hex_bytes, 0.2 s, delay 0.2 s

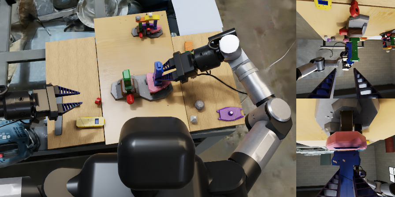R 46 945 423, -86 49 -15, 17 -1 -98, 22. L -230 885 310, 85 47 26, -29 0 96, 36. Camera 1063, 1 94 33, 100 -1 0

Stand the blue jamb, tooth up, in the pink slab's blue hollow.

82480D82581F819812E28800800800800800800A47
